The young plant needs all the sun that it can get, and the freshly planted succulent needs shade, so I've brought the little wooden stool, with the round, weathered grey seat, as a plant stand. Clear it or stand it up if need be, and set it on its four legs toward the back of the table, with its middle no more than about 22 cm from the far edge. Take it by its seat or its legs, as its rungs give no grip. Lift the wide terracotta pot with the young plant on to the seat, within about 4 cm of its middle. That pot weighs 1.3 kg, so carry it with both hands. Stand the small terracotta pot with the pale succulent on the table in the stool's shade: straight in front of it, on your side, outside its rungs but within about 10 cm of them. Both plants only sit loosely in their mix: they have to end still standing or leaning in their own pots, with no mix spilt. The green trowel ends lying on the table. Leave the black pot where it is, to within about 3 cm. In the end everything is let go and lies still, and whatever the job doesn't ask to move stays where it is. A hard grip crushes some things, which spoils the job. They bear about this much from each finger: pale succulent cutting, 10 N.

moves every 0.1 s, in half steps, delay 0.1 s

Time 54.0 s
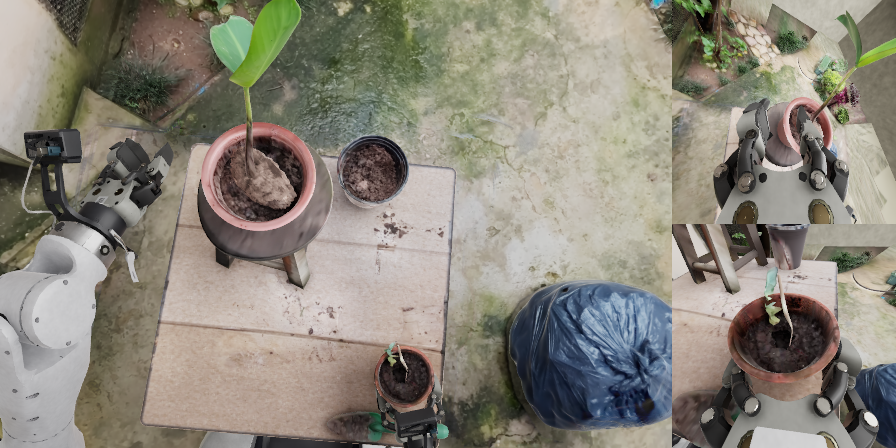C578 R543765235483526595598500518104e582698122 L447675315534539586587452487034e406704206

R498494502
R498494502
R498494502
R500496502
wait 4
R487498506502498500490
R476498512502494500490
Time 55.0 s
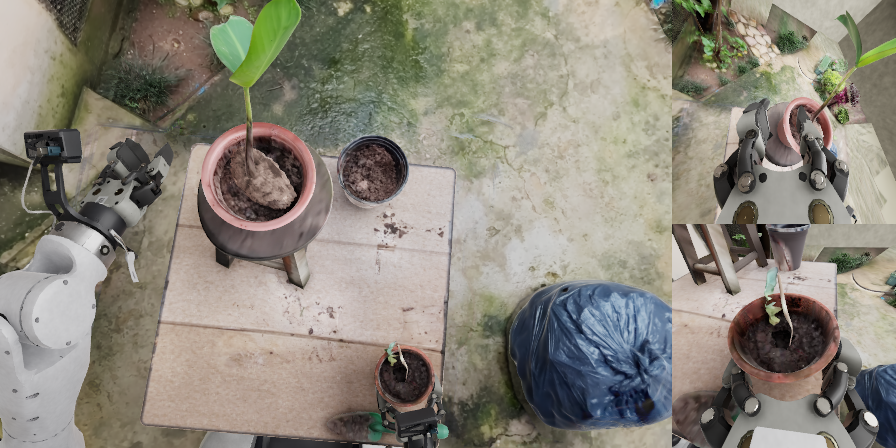C578 R542764236483525595598500518104e582698122 L447675315534539586587452487034e406704206

R455500523500490500490
R444502531498486500490
R426498542500482502490
R414500548502478500490
R405498553502478500490
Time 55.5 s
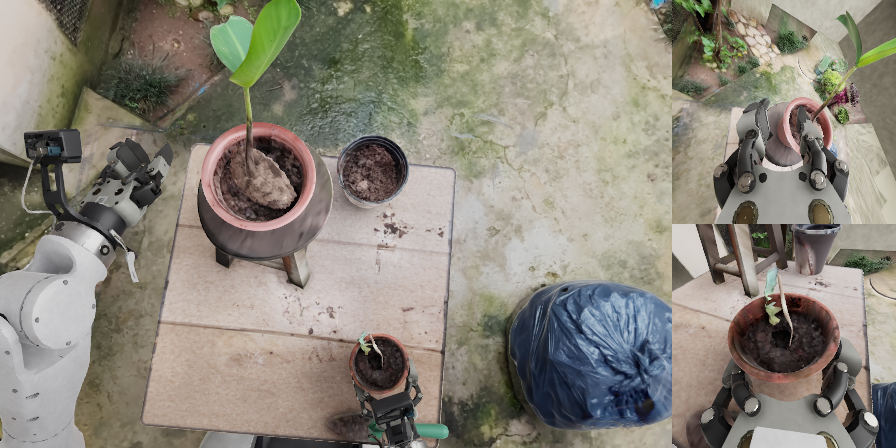C578 R528765242471525592595499530104e580704128 L447675315534539586587452487034e406704206

R405496555500478500490
R403494555500476502490
R404496557502476502490
R404496557502476500490
R402496558500478500490
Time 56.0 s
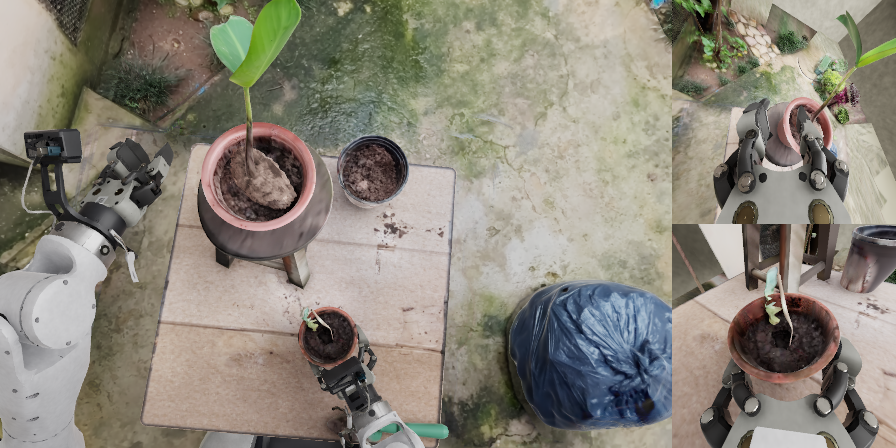C578 R504765255451526584586499550104e574713143 L447675315534539586587452487034e406704206

R401494554502480502490
R400496548502482502490
R413502538500486500490
R426504532500490500490
R445512521
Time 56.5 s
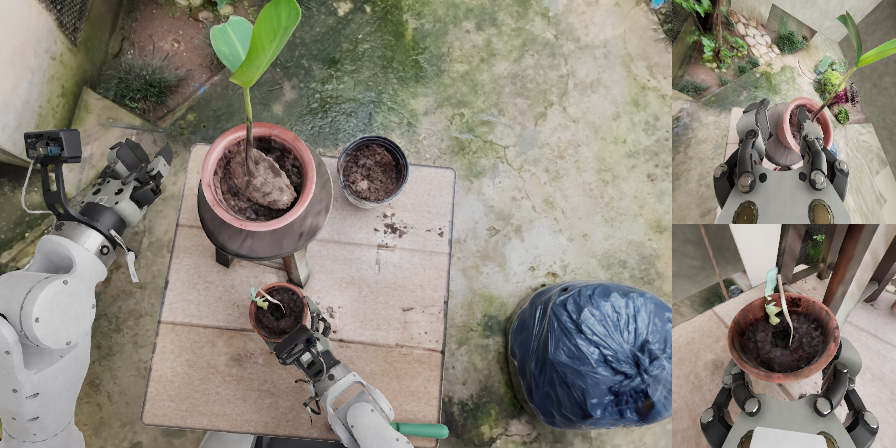C578 R482765266439525575577499563104e564719159 L447675315534539586587452487034e406704206

R455516513
R475518506
R486514502
R494512503
R496508501
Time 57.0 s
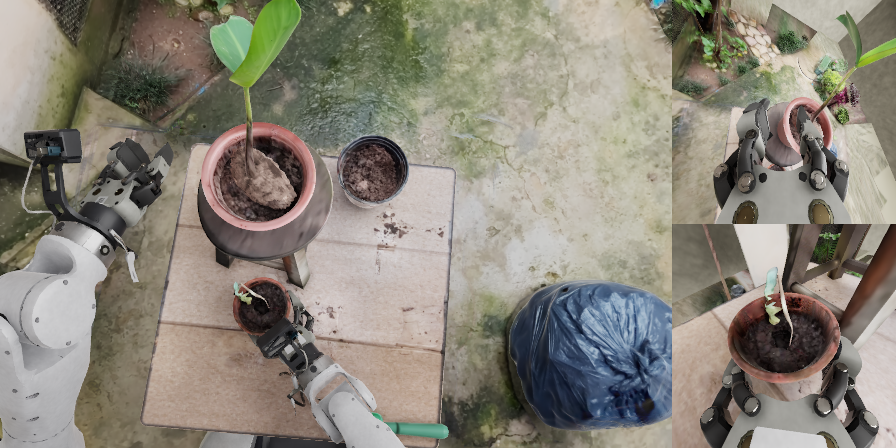C578 R475769268438525574576499564104e559720165 L447675315534539586587452487034e406704206

R496502501
hold
R496498503
R496500503
hold
hold
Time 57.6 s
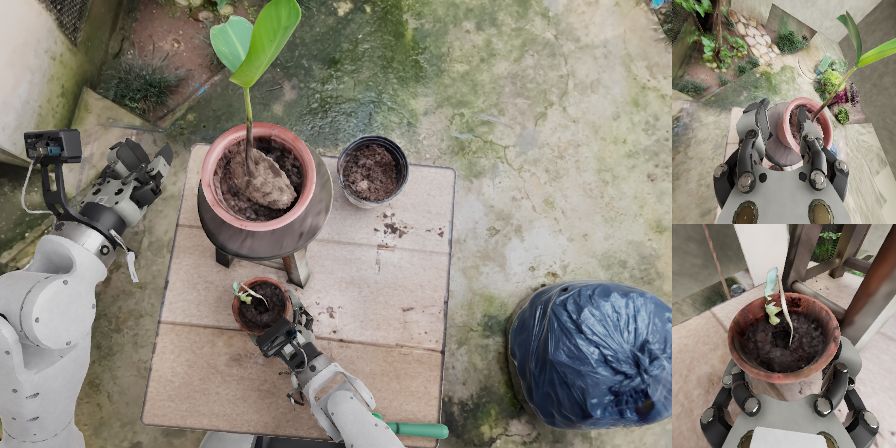C578 R475770268438525574576499565104e558720165 L447675315534539586587452487034e406704206

hold
hold
R500500500500498500518
R500500500500498500518
R502500500500500500515
R502504498
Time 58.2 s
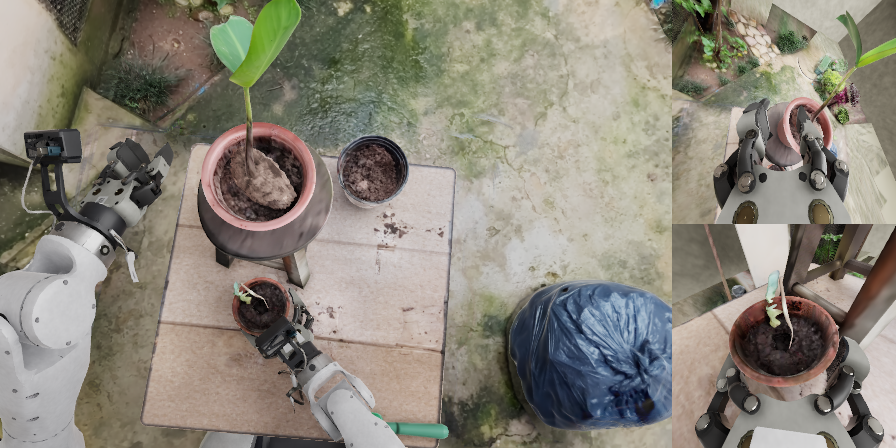C578 R474769268437525574576499565118e558720166 L447675315534539586587452487034e406704206

R501504496
R502504498
hold
R507496491
R514492484
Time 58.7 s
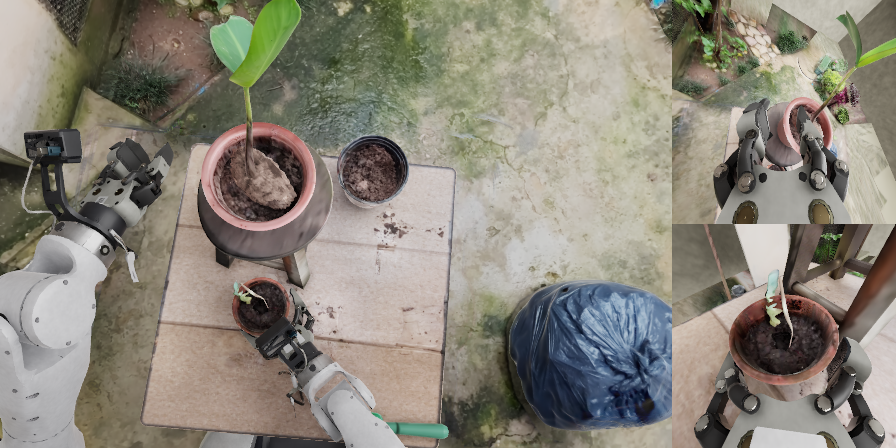C578 R474769268437525574576499565120e559720165 L447675315534539586587452487034e406704206

R524484474498496500500
R534478468498494498500
R549470464497488496500
R556464457497484496500
R560466466497484496500
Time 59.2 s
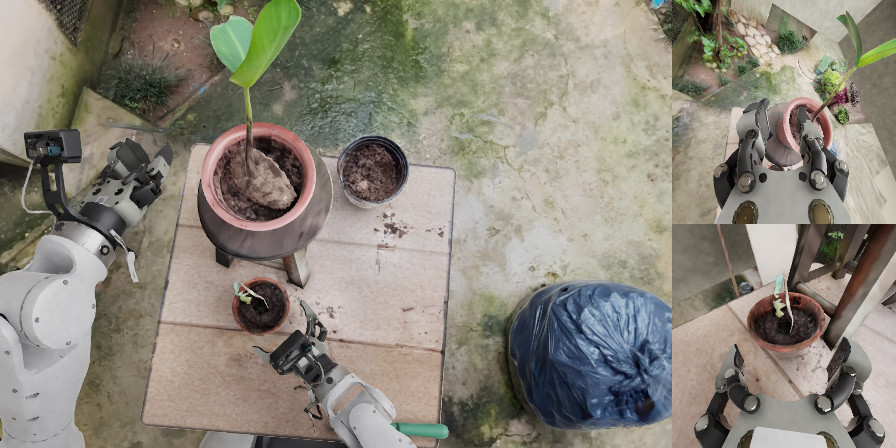C578 R482763260432527568571500570120e569718158 L447675315534539586587452487034e406704206

R550472470495482497500
R540478484497484496500
R531484491499488496500
R516492498500494498500
R507496503
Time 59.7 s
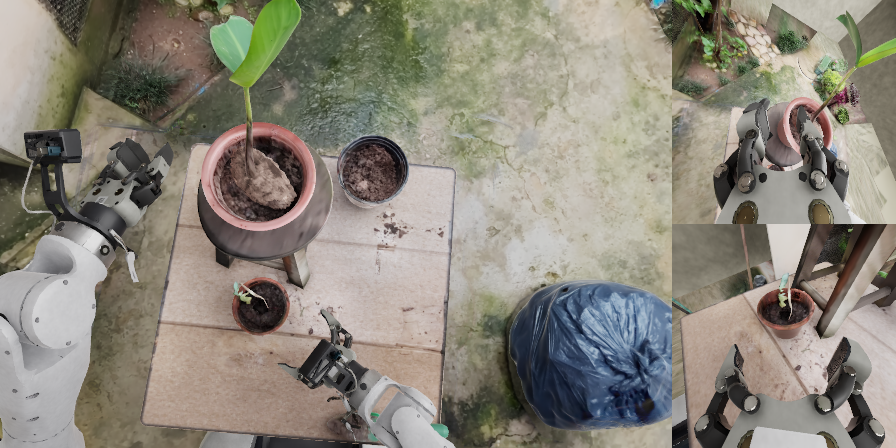C578 R491758254424530558561501579120e582715155 L447675315534539586587452487034e406704206

hold
hold
hold
hold
hold
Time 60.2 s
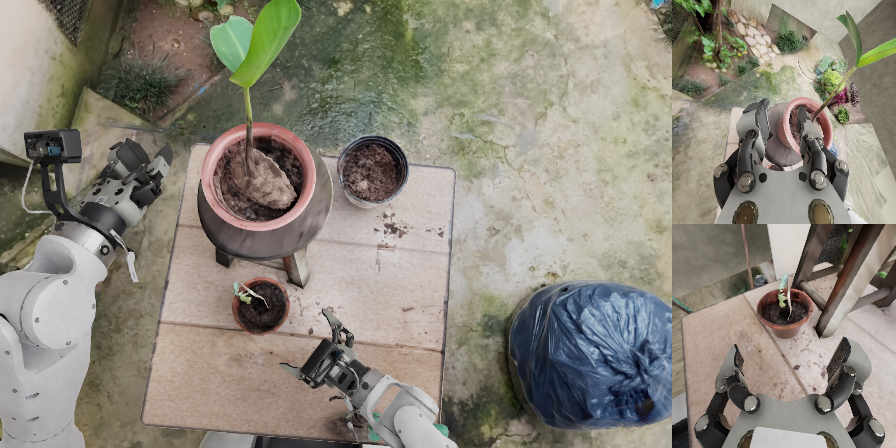C578 R492757254424530557561501580120e582715156 L447675315534539586587452487034e406704206

hold
hold
hold
hold
hold
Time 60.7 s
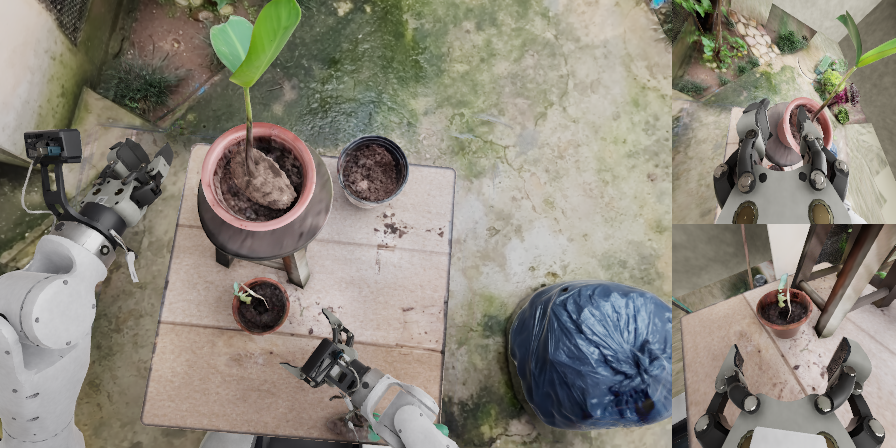C578 R492757254424530558561501580120e582715156 L447675315534539586587452487034e406704206

hold
hold
hold
hold
hold
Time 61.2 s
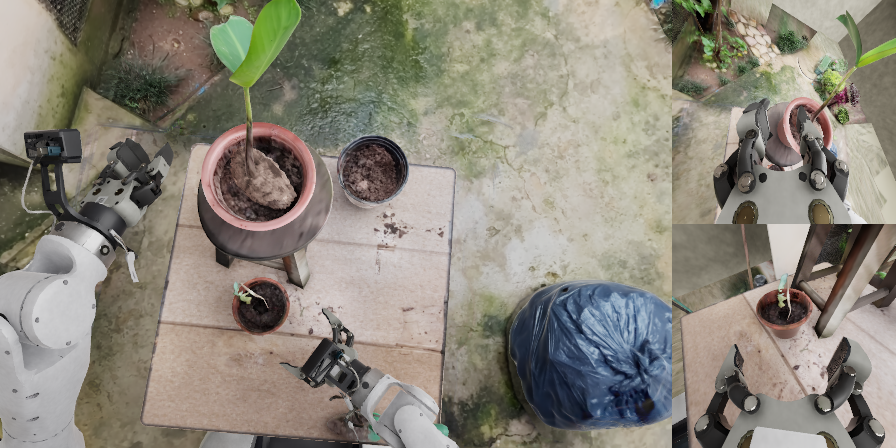C578 R492757254424530558561501580120e582715156 L447675315534539586587452487034e406704206

done
